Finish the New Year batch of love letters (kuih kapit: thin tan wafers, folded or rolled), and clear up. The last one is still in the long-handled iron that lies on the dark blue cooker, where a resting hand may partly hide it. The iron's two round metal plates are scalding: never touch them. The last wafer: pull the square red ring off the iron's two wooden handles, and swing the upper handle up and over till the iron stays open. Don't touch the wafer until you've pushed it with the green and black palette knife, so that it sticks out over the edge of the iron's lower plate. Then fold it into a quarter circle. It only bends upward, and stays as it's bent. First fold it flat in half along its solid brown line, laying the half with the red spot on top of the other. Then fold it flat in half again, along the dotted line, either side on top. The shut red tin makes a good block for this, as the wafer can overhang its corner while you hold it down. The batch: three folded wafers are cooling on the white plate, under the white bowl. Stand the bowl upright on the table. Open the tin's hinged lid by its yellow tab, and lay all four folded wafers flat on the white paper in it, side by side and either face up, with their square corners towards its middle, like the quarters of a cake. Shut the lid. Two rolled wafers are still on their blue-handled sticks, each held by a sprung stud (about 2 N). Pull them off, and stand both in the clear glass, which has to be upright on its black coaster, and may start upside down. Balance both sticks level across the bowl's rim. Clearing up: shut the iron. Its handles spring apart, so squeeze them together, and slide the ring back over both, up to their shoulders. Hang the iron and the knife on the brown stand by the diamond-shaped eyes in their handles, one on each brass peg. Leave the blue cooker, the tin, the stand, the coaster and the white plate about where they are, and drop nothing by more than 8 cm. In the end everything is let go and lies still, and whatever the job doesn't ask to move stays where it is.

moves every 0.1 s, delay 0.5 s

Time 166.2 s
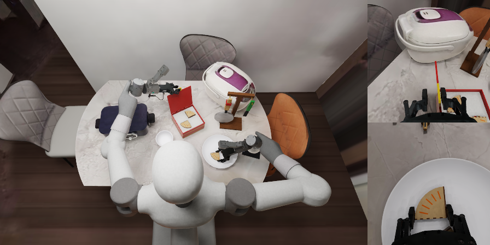C562 R548799347436577494490499599054e620708288 L487740434581547536547487413023e411726337

hold
R499487500499502500500
R499472501499504500500
R485465518501515500500
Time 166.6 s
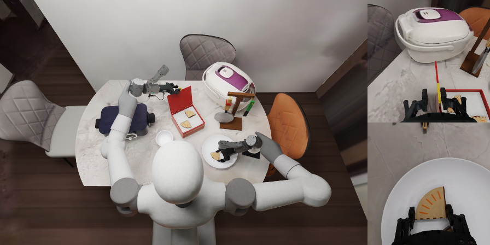C562 R548799347436577494490499600054e620708287 L487740434581547536547487413023e411726337

R472467531502525500500
R462471536502523501500
R458474540501519500500
R454477542501516500500
R453478543502515500500
R454481543501515500500
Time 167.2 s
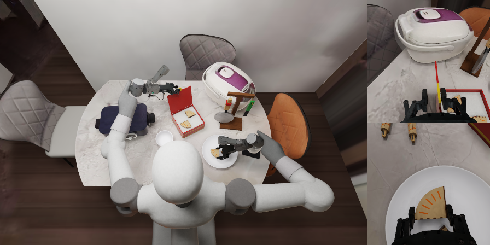C562 R543788353437577507513501599054e620706285 L487740434581547536547487413023e411726337

R453481543501514500500e477516548
R453483544501515500500e472520548
R451486542501516502500
R452489543501517501500
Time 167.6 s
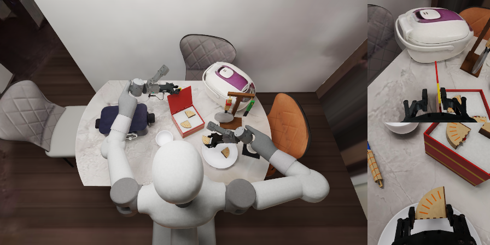C562 R529781368441577523538501593054e618707294 L487740434581547536547487413023e411726337

R452490544500518501500
R457494537500519501500
R464498531501520501500e453522530
R477509519500517500500e465523518
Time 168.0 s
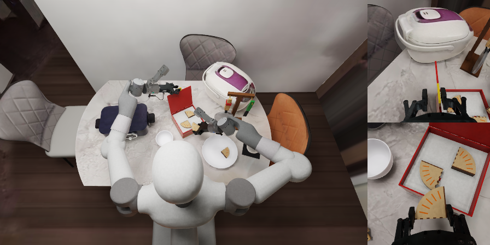C562 R512775387449577537559500581054e609712314 L487740434581547536547487413023e411726337

R485517508499514501500
R494512503499508501500
R496503500
hold
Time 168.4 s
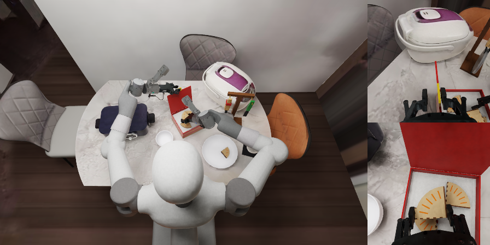C562 R496772404462577551579499561054e593719330 L487740434581547536547487413023e411726337

R499498501
R499498501
R499498501
R499498501
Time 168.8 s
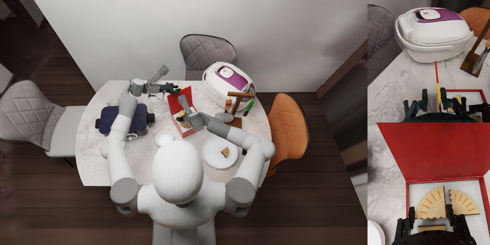C562 R491777407470577556588500547054e583725335 L487740434581547536547487413023e411726337

R499498501
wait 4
R500507500
R499514499501499500500
R500519498
R501519498
R501515499
R500512498
R499507499500500500514
R500504499500500500505
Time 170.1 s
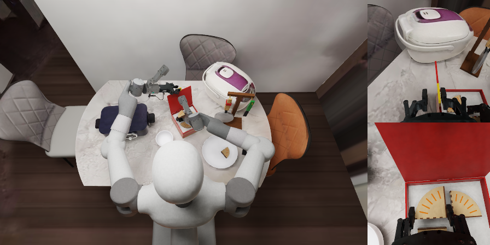C562 R491779408469576557588500548054e583726334 L487740434581547536547487413023e411726337

R500502499
R500502499
R500502499
R500502499
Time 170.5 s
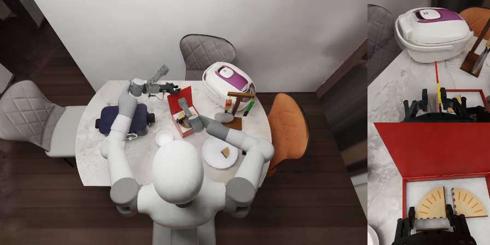C562 R491784408469576557588500548055e583728334 L487740434581547536547487413023e411726337

hold
hold
hold
hold
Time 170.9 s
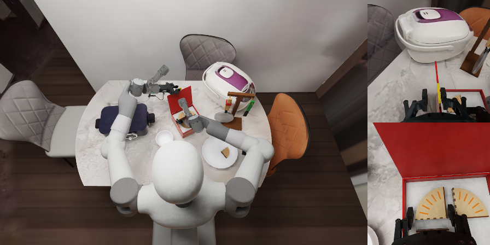C562 R491784408469576557588500548059e583728334 L487740434581547536547487413023e411726337

R500486500
R500471500
R514466493501498500500
R528473483501496500500
R543490474
R548500469500498500500e547500460
R552509466500498500500e547501453
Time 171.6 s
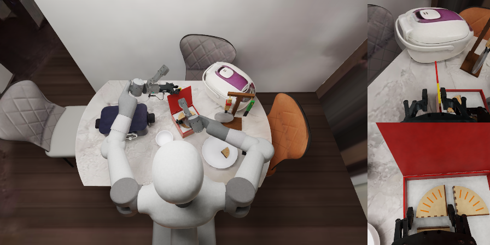C562 R491782407469577556588500548059e584727333 L487740434581547536547487413023e411726337

R551512465500498500500
R551514465499498500504
R551514465
R552515465500499499505
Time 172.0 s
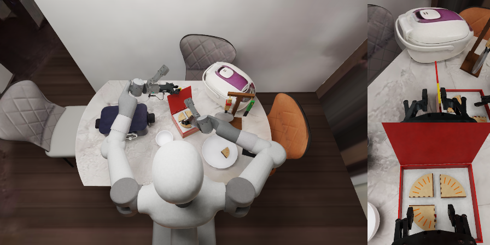C562 R503774399467576555586500551059e596723326 L487740434581547536547487413023e411726337

R552515464500498499500
R552516464
R553516465499499500500
R550514466
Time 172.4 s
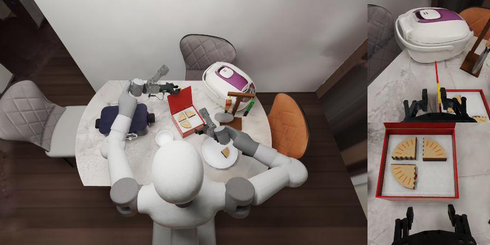C562 R522779385465576554584500555061e612719305 L487740434581547536547487413023e411726337

R549514467498500499500
R537510474
R530507480499500499500
R516503490e497484492
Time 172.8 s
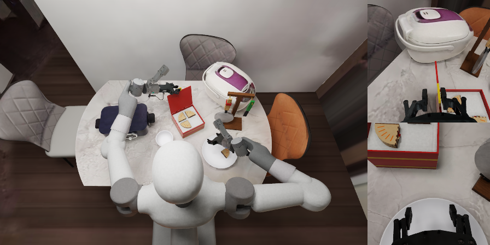C562 R544785369462575554582500558064e621707280 L487740434581547536547487413023e411726337

R507502497e499491500
hold
hold
hold
